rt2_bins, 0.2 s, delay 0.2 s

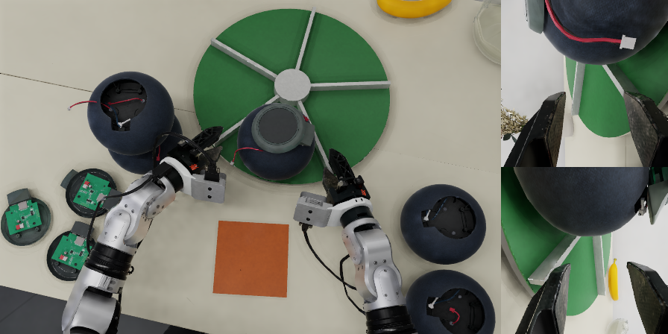R 426 -101 96, 83 43 -34, 38 1 93, 42. L 428 97 95, 82 -46 -34, -38 0 -92, 42. Camera 140 -23 842, 32 7 -95, 21 -98 0

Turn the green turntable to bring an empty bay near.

0 128 128 128 128 128 128 127 127 128 127 128 128 128 123
